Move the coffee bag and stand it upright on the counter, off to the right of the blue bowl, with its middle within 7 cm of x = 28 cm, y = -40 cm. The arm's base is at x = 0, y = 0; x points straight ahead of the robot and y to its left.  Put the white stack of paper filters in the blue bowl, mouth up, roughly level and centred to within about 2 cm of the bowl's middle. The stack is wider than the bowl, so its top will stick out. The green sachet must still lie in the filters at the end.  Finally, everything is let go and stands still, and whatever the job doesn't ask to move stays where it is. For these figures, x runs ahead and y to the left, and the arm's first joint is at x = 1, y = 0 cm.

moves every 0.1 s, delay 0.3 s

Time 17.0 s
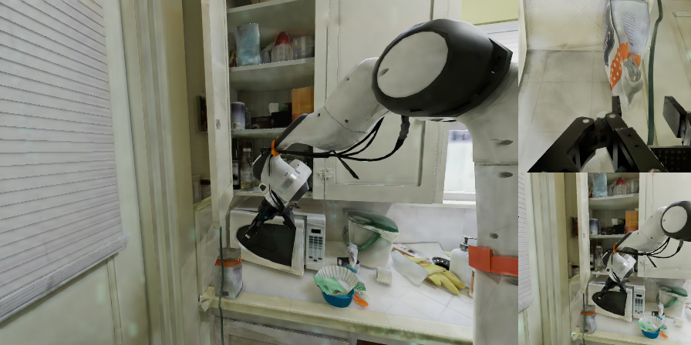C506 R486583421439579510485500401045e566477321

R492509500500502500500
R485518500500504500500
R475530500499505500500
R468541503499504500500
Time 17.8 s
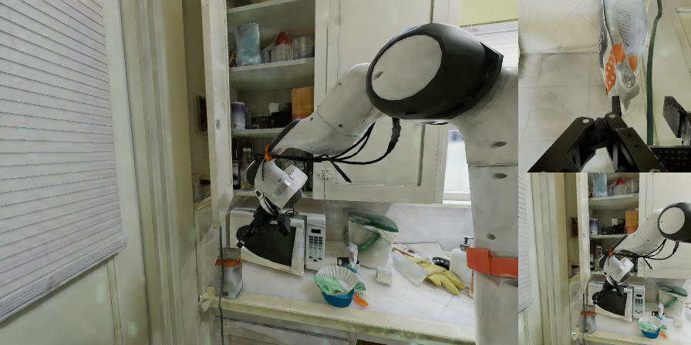C506 R480589419439579512480499402045e563478322

R484516514
R486511513
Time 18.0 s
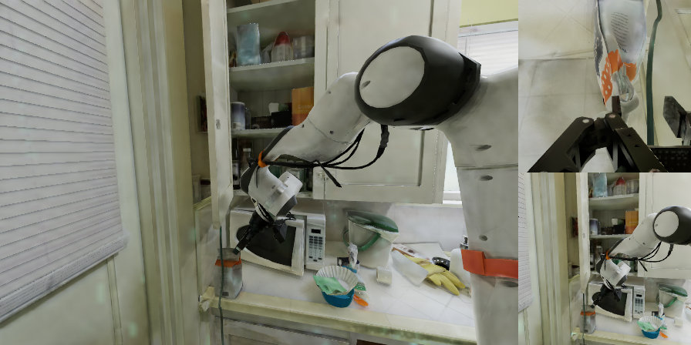C506 R477594419440579512479499402045e560480325

R489507512502499501460
R490505511502499501460
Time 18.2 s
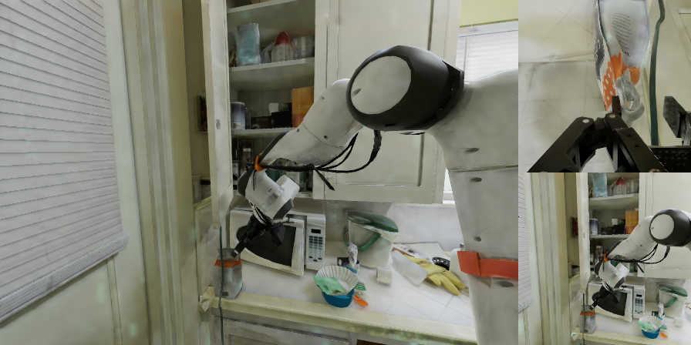C506 R476597419440579511479498402045e558481327

R491505510502499501460
R491505509502499501468
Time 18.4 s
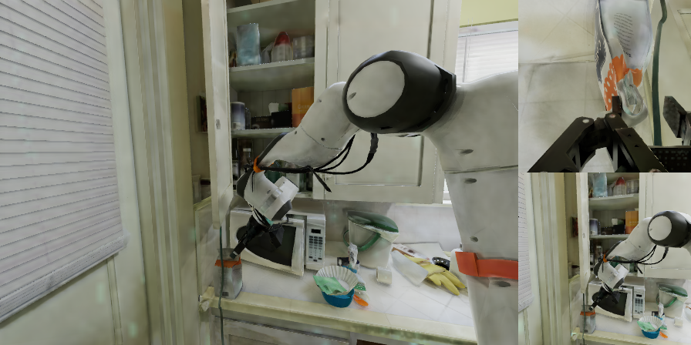C506 R475598420440579511479498402044e558482328

R491506508502499501478
R492506508501499500487
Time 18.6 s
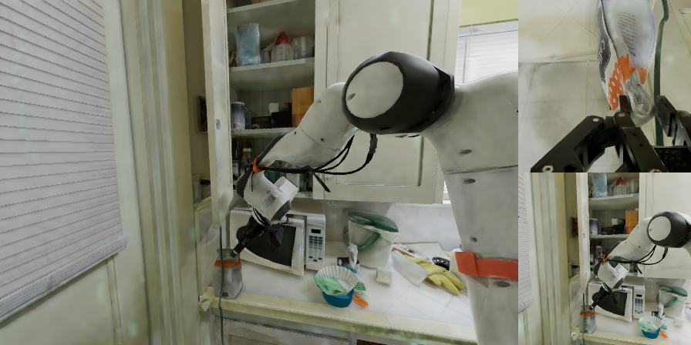C506 R475598420440579512479499402027e557482328

R495506506501499500487
R498505505500500500487
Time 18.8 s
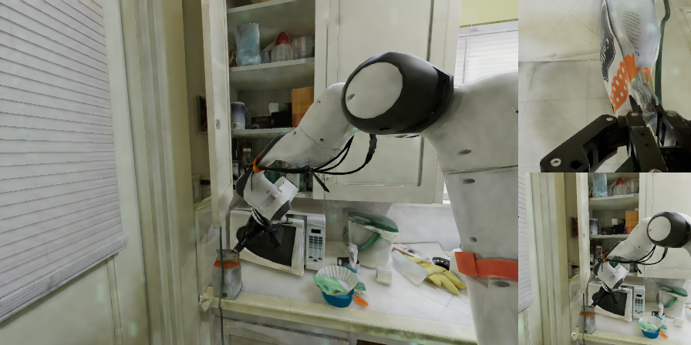C506 R474598421440579512479499402013e557482329

R501505503
R502504502
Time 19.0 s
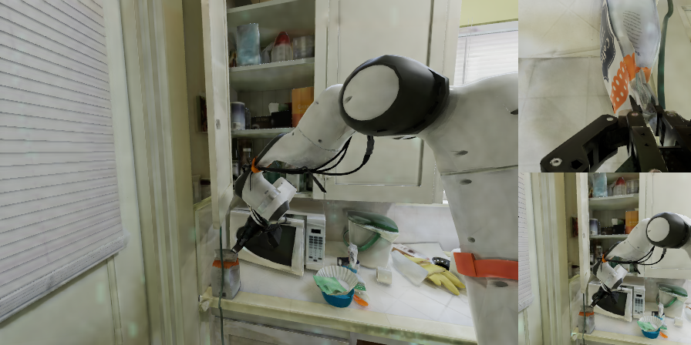C506 R473598421440579513479500402013e557483329

R502504502
R502504502
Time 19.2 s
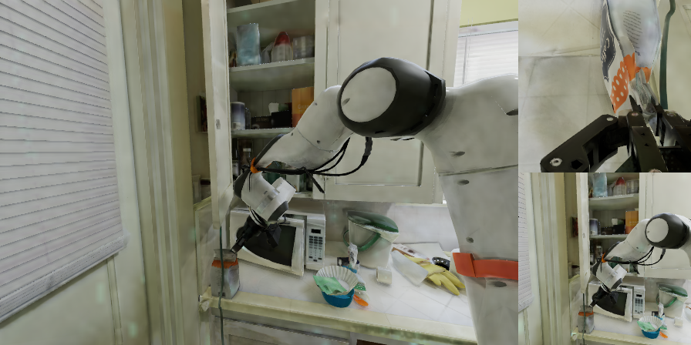C506 R472598422439579513479500402013e556483330

R502504501
R502504501
R502504501
R502504501
R502504501
R502504501
R502504500
R502504500
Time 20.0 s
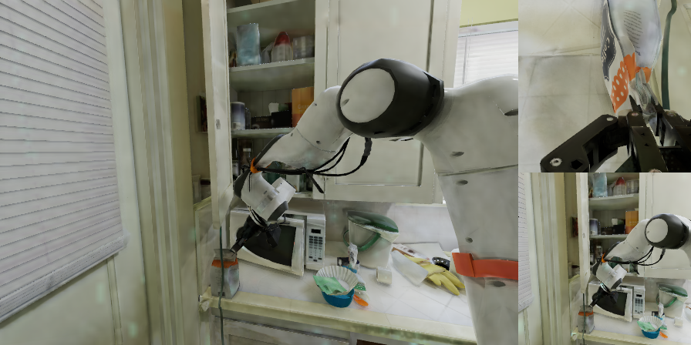C506 R472598422439578513479500402013e556483330

R511494506
R519484512
R539471510
R556459505
R570450490
R580446473498500500490
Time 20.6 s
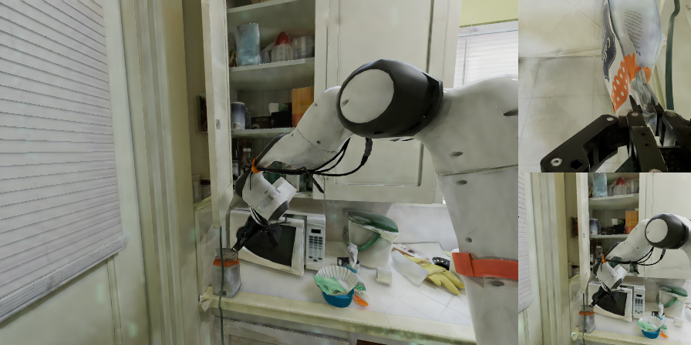C506 R474598424440579514478500402013e557483330

R585446458
R586449449
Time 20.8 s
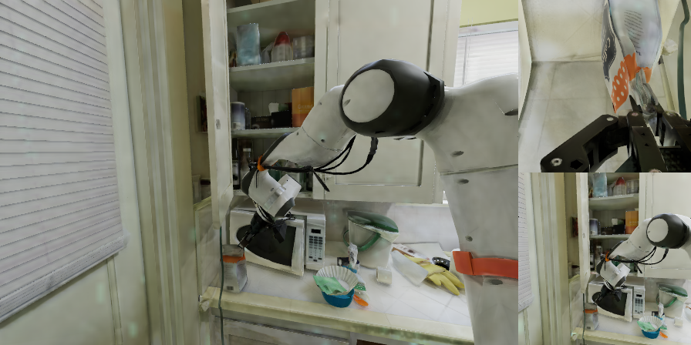C506 R481595429440579515478501403013e559482330

R586452445498499501490
R586456444
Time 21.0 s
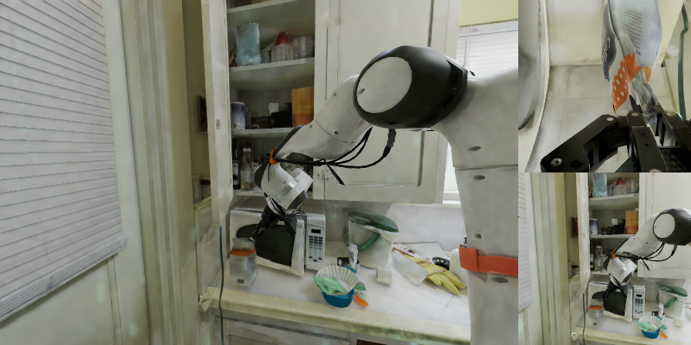C506 R492589429441579516477502403013e565479325

R587460446498500501490
R586463447
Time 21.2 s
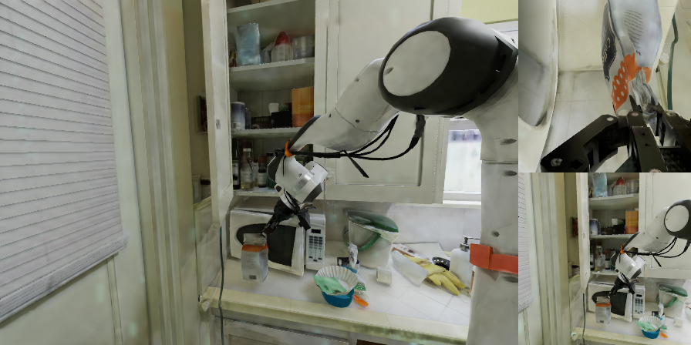C506 R504583426441579516476502403013e571475318

R586469449498501501490
R585473451
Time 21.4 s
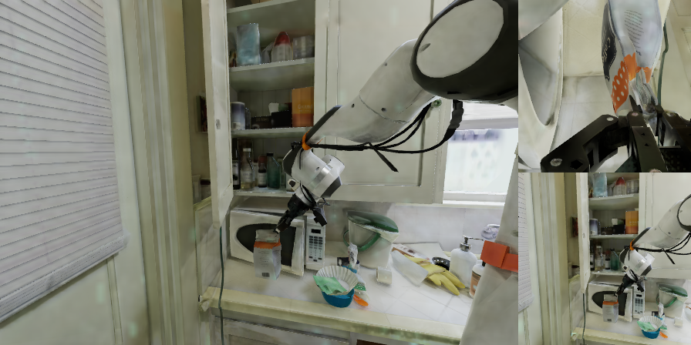C506 R517578422441579516475502403013e577472309

R585479454498502502490
R584484456498502502490
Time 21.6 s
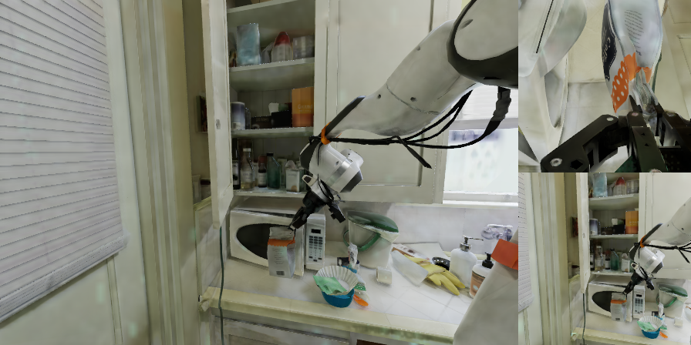C506 R530574418442580517474502403013e582471301

R583488459498503502490
R582490462498504502490
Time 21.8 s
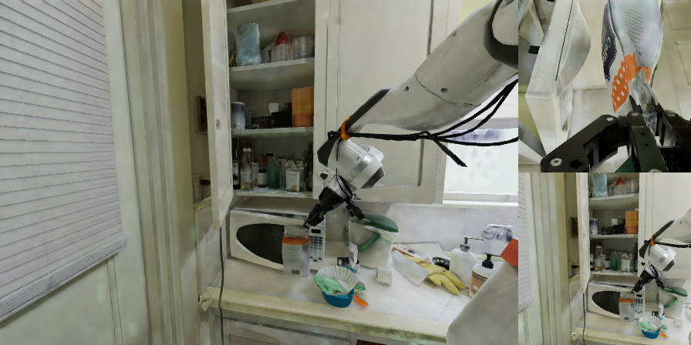C506 R544571414442580518473502404013e586471294

R581492466498505501490
R580493469498506501490
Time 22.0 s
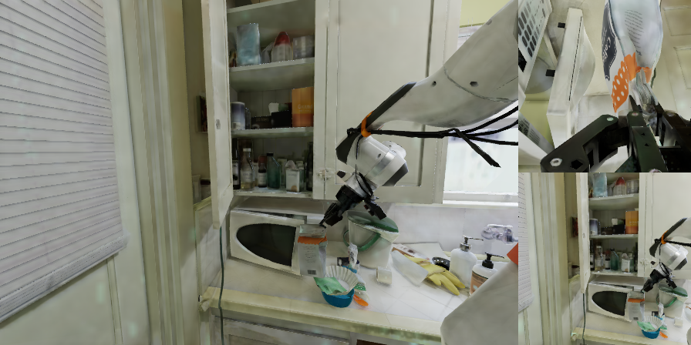C506 R557570411443580519470502404013e589472289

R579494472497507501490
R579494475497508502490
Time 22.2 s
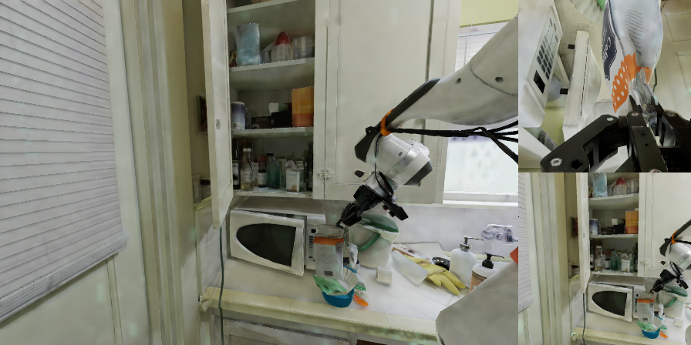C506 R571569408444580521467502406013e590472285

R580495479497509502490
R581497483497510502490
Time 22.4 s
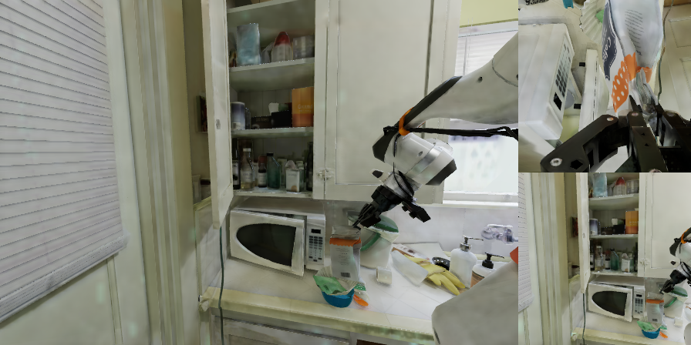C506 R585569406445580524463502407013e591473283

R581505486496510501490
R580513489496510501490
